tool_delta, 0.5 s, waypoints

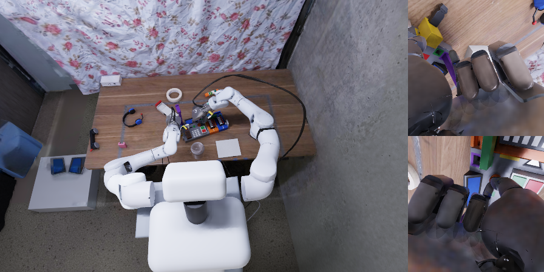R -42 1240 760, 14 98 15, 95 -9 -31, 0, tips -37 -151 228, -39 -159 232, -20 -140 138, -1 -142 133, 16 -149 128. L -181 1235 706, -18 98 -6, -41 -2 91, 38, tips -87 138 214, -88 192 219, -43 152 124, -25 150 119, -8 162 111. Camera 1305, -1 88 47, 100 1 0

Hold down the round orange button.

R500500500500500500500t500500500i500500500 L494493500499501503499
